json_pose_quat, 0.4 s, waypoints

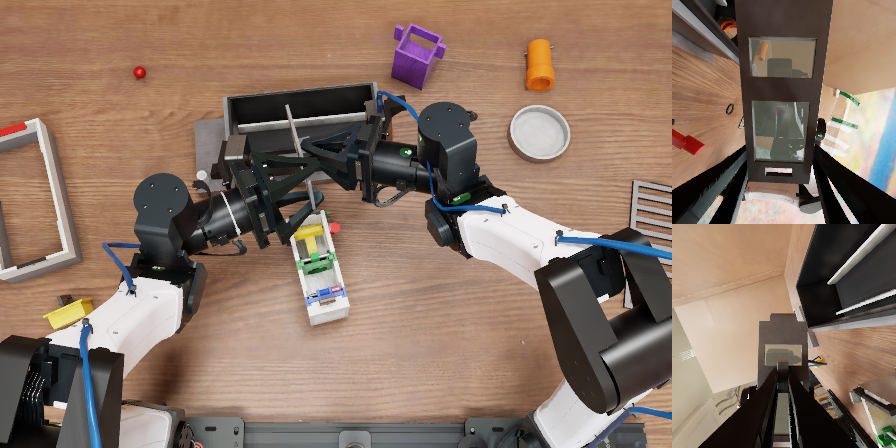R 365 62 178, 24 96 -16, -28 -9 -96, 10. L 311 58 196, 41 -91 -6, 30 8 95, 60. Camera 28 35 895, 31 -1 -95, 0 -100 1
{"right": {"position": [0.365, 0.062, 0.178], "rotation": [0.648, -0.738, 0.188, 0.001], "gripper": 0.010}, "left": {"position": [0.311, 0.058, 0.196], "rotation": [0.685, 0.679, 0.261, 0.039], "gripper": 0.060}}

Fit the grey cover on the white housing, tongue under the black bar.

{"right": {"position": [0.365, 0.062, 0.179], "rotation": [0.649, -0.737, 0.187, 0.002], "gripper": 0.000}, "left": {"position": [0.305, 0.095, 0.200], "rotation": [0.686, 0.672, 0.271, 0.066], "gripper": 0.059}}
